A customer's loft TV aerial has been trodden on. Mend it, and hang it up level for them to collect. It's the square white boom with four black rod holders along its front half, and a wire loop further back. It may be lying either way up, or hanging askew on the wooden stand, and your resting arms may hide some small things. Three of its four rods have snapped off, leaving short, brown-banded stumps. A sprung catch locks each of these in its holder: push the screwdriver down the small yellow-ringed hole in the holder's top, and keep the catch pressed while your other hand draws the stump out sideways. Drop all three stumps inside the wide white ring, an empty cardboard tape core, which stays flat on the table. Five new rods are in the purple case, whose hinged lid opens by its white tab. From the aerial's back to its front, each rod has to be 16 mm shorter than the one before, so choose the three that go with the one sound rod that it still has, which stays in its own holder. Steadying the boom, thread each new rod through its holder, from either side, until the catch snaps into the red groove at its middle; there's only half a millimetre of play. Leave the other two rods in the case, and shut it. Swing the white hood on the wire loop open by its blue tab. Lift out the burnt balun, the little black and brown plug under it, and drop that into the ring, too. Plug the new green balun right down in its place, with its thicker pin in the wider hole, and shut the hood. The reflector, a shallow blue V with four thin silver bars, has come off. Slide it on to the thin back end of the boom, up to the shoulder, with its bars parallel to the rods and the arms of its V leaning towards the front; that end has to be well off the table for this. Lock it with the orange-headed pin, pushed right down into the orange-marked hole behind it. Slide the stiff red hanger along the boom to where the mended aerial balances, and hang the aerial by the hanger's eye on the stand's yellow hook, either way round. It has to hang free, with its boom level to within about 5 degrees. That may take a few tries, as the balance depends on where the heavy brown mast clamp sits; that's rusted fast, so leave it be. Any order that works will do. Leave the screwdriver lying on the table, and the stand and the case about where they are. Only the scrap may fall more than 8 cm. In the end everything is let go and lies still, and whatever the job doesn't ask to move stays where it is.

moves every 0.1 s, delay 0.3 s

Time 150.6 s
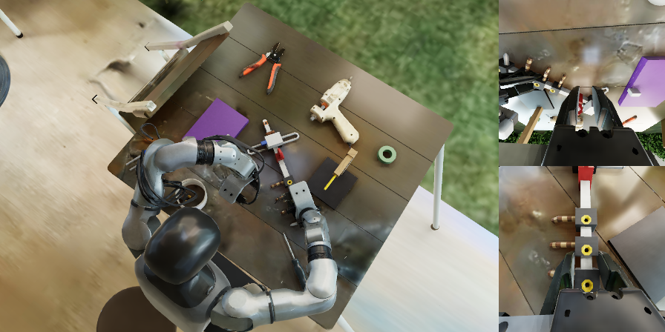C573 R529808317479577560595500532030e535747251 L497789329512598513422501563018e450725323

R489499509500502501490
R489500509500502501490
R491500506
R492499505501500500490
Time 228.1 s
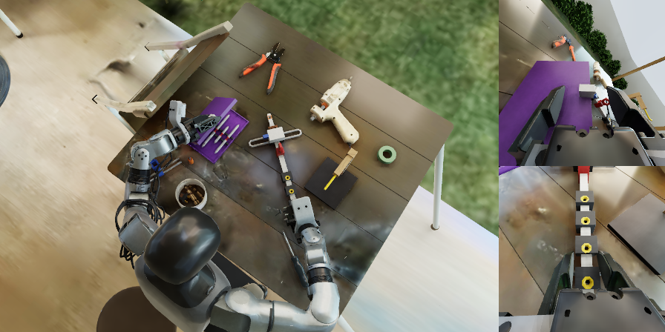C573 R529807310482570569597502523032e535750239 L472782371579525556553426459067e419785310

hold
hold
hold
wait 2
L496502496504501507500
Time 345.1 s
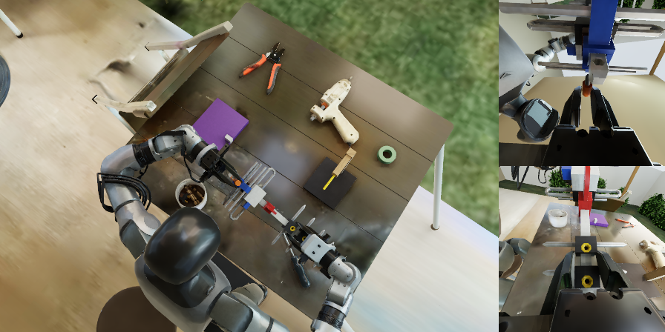C573 R523777291434534566566484574030e530754220 L490746312572493431568487573012e414756325

L500496503
L501496503
L501496504
L501496503
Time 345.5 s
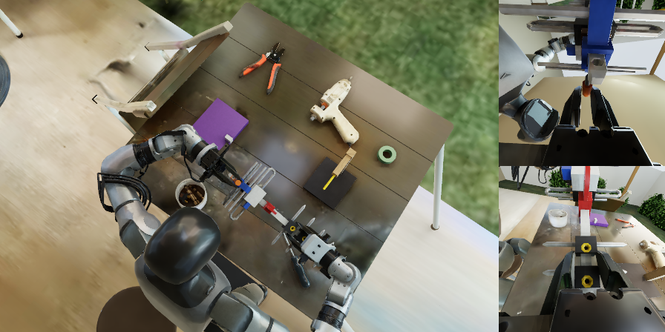C573 R523777291434534566566484574030e530754220 L490746312573493432567487573012e414756325

L501496503
L500495503
L500495503
L500496503
L500496503e500499500
L500495503e500499500
L500495503e500499500
L500496503e500499500
L500496503
L501496503
L501495503
L500495503
L500495503
L500495503
L500495503
L500495503
L500496503
L501496503
L501496503
L500496503
L500496502
L500496502
L500496502
L500496502
L500496502
L500496502
L499496504503499499490
L498496505505498499490
L498498506505498499490
L498499506505498499490
L498501505504498500490
L498503504503499500490e498492500
L499502503e498493500
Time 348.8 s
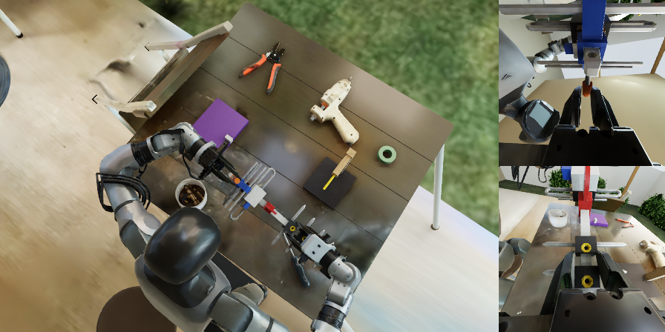C573 R523777291434534566566484574030e530754220 L489745313573495432566483573012e414755325

L500501502
hold
hold
hold
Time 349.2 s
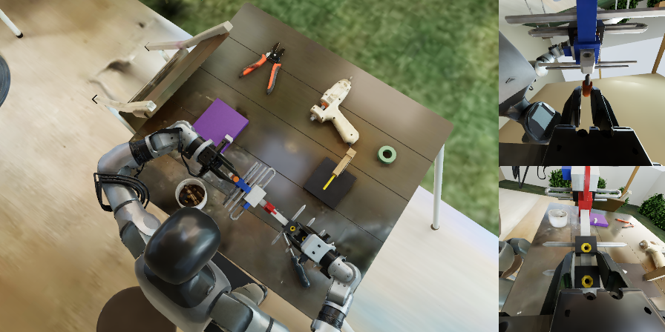C573 R523777291434534566566484574030e530754220 L489746314574498433566480573012e413753325

hold
hold
hold
hold
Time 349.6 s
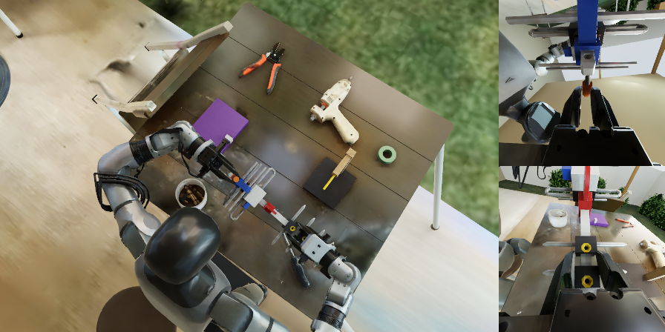C573 R523777291434534566566484574030e530754220 L489746314574498433566481573012e413753325

L500501500
L500502500499500500490
L501503500
L501504500498499501490
L500505500
L500506501
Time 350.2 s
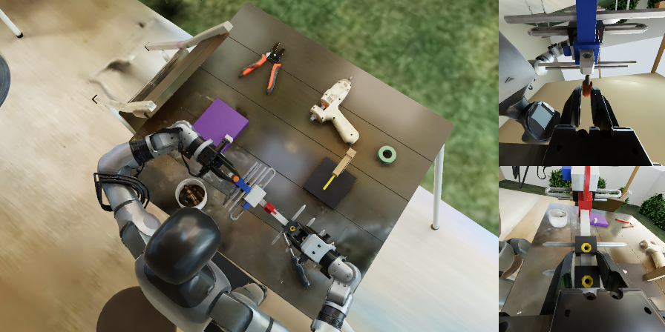C573 R523777291434534566566484574030e530754220 L489746314574497433566481573012e413753325

L499505501
L499506502e500495500
L499507502e500495500
L499507502
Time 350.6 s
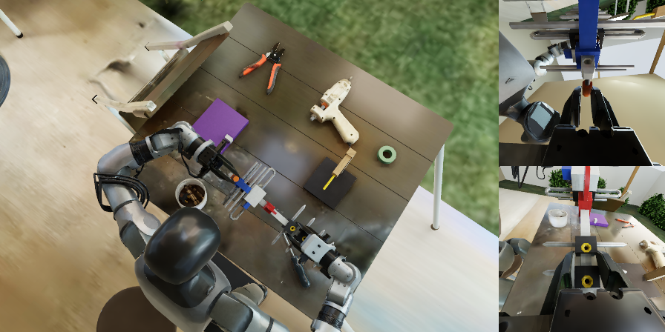C573 R523777291434534566566484574030e530754220 L489747315574497433565482574012e413753325

L500506501
L500504501
L500504501
L500504501
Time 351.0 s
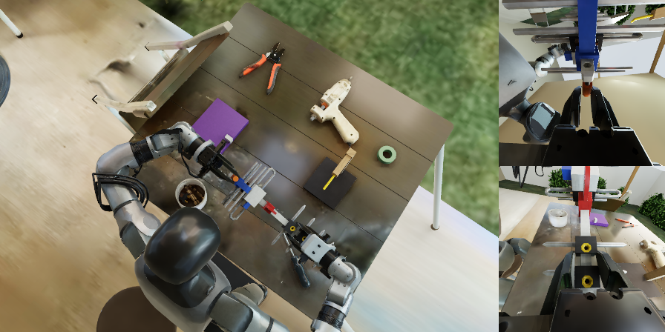C573 R523777290434534566566484574030e530754220 L489748315574496433565481574013e413752325

L500503500
L500503500
L500503500
L500503500
L500503501
L500503500
L500503500
L500503500
L500502500
L500502500
L500502500
L500502500
L500502499500500502490
L501502499
L501502499500501503490
L500503500
L500504501
L500504501
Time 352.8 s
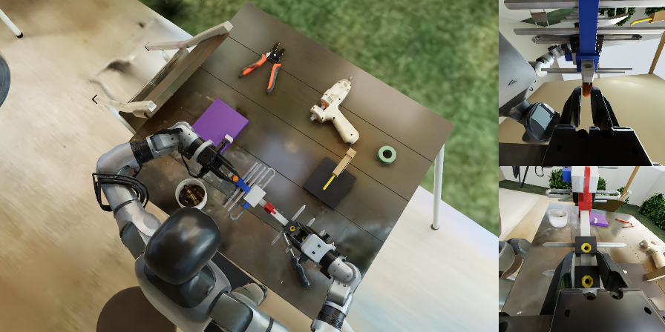C573 R523777290433534566565484574030e530754220 L489749315574497433565483574013e413752325

L499505501
L499504501e500496500
L499504501e500495500
L499502501
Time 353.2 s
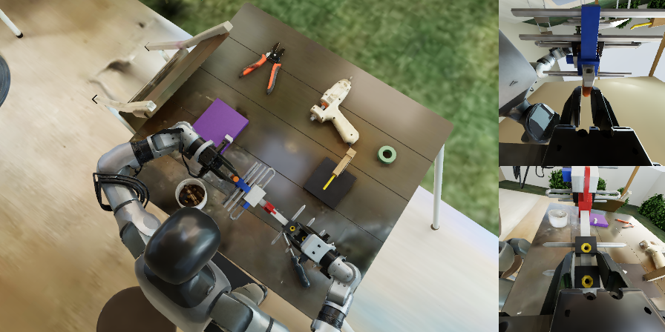C573 R523777291433534566565484574030e530754220 L489751315574498433566484573012e413752325

hold
hold
hold
hold
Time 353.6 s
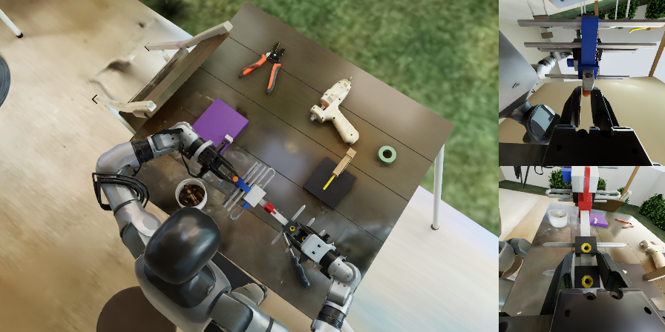C573 R523777291433534566565484574030e530754220 L488752316574499433566484573013e413751325

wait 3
L500500501
L500503501
L500505502
L500506503
L500506503
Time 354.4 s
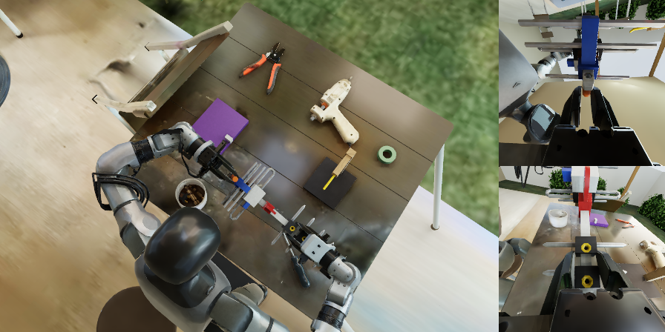C573 R523777290433534566565484574030e530754220 L488752316574498432566484573012e413751325

L500505502
L500503501
L500501500
hold
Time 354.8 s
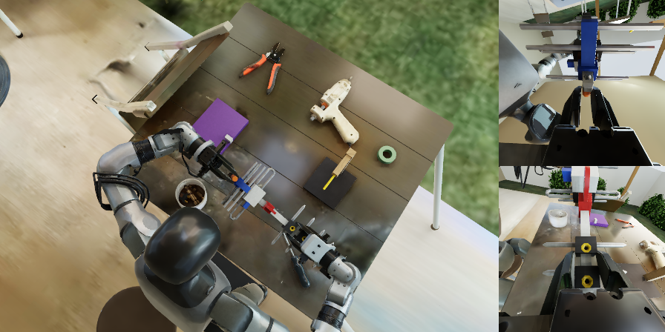C573 R523777291433534566565484574030e530754220 L488753316573497432567483573013e413752325

hold
L500502501
L500502501
L500502501
L500502501
L500502501
L500502501
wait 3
L500502501
L499504501
L499503501
L500502501
L500501501
L500501501
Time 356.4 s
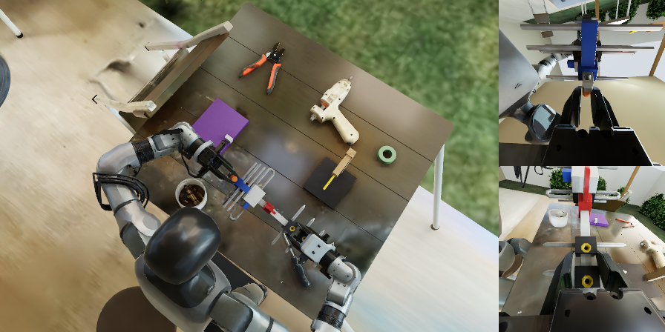C573 R523777290433534566565484574030e530754220 L488753316574498433566484573013e413752325

L500501501500499500517
L500501501500499500517
L501500500500500499512
R498500500
hold
